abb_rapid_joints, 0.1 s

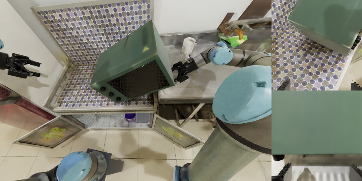R joints 80 -64 89 -86 -44 56, 586 -80 177, -21 77 -60, 97 22 -5, 88. L joints 133 -91 90 -87 -129 -85, 367 610 391, 40 -48 -78, -76 -65 1, 88. Camera 71 1 752, 54 19 -82, 19 -98 -9
T_ROB_R: MoveAbsJ [79.7,-63.5,88.8,-85.7,-44.2,56.3], vmax, fine, tool0;
T_ROB_R: g_MoveTo 87.6;
T_ROB_L: MoveAbsJ [133.5,-91.2,90.1,-87.0,-129.0,-85.3], vmax, fine, tool0;
T_ROB_L: g_MoveTo 87.6;

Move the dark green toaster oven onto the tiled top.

T_ROB_R: MoveAbsJ [79.7,-63.7,89.0,-85.9,-44.2,56.3], vmax, fine, tool0;
T_ROB_L: MoveAbsJ [133.8,-91.4,90.2,-87.3,-128.7,-86.0], vmax, fine, tool0;
